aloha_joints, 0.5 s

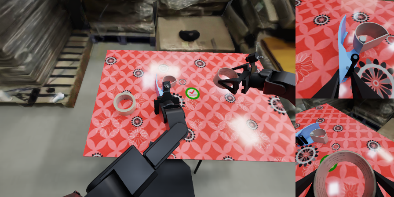R joints -15 54 24 -81 -48 38 19, 562 -323 141, 60 60 -53, 70 -71 0, 82. L joints 7 14 -47 75 -4 56 -36, 518 -56 44, 79 10 -60, 13 -99 0, 19. Torso joints 47. Base. Camera 214 27 576, 49 -3 -87, -2 -100 2
[0.120, 0.239, -0.825, 1.306, -0.067, 0.977, -0.635, 0.19, -0.254, 0.934, 0.419, -1.406, -0.836, 0.662, 0.329, 0.82, 0.047, 0.000, 0.000, 0.000]

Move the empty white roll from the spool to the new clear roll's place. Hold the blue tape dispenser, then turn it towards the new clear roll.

[0.120, 0.234, -0.825, 1.299, -0.067, 0.977, -0.634, 0.50, -0.254, 0.934, 0.419, -1.406, -0.836, 0.662, 0.329, 0.41, 0.047, 0.000, 0.000, 0.000]
